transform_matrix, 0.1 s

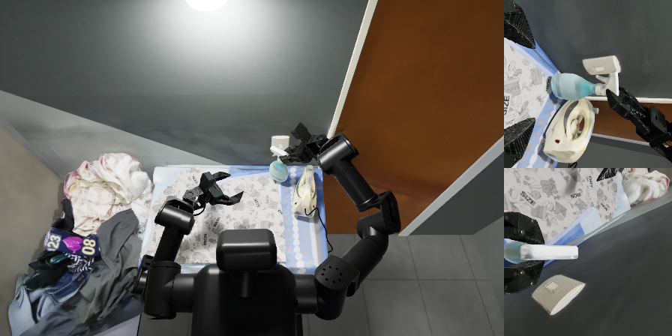R 590 -141 218, 34 58 -74, 86 -51 0, 21. L 485 40 171, 54 -75 -38, -81 -59 0, 95. Camera -139 -36 1332, 51 2 -86, 1 -100 -2
right matrix: 0.373 0.863 0.342 0.590 0.635 -0.506 0.584 -0.141 0.677 0.000 -0.736 0.218; gripper: 0.021
left matrix: 0.221 -0.810 0.544 0.485 -0.306 -0.587 -0.749 0.040 0.926 -0.001 -0.378 0.171; gripper: 0.095

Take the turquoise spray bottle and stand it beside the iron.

right matrix: 0.435 0.818 0.377 0.595 0.607 -0.576 0.548 -0.174 0.665 -0.010 -0.746 0.204; gripper: 0.000
left matrix: 0.221 -0.809 0.544 0.485 -0.307 -0.588 -0.749 0.040 0.926 -0.001 -0.378 0.172
